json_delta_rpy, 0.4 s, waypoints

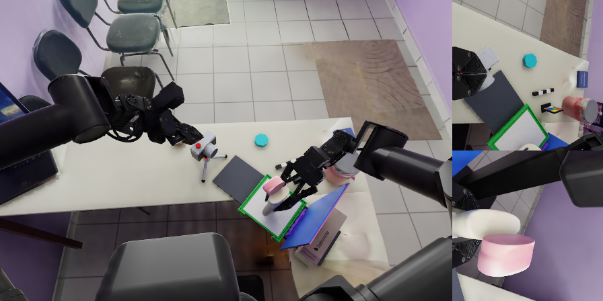R 286 -214 166, -47 68 -57, 83 56 -1, 30. L 477 -2 218, 13 -63 -77, -98 -21 0, 0. Camera 81 -72 919, 45 -2 -89, -4 -100 0

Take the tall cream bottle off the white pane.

{"right": {"position": {"x": 152.3, "y": -23.3, "z": 19.2}, "rotation": {"roll": -1.3, "pitch": -3.5, "yaw": -26.3}, "grip": 0.00}, "left": {"position": {"x": 0.0, "y": 0.0, "z": -0.1}, "rotation": {"roll": 0.0, "pitch": 0.0, "yaw": 0.1}}}
